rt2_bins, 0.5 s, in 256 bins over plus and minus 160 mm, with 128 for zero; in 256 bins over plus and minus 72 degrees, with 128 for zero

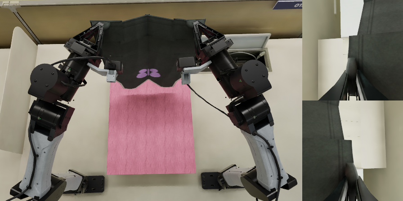R 366 -117 611, 86 49 16, -20 2 98, 11. L 368 124 613, 85 -50 16, 20 1 -98, 12. Camera 9 8 1126, 31 -1 -95, -3 -100 0

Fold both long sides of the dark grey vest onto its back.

0 128 128 128 128 128 128 255 128 128 128 128 128 128 255
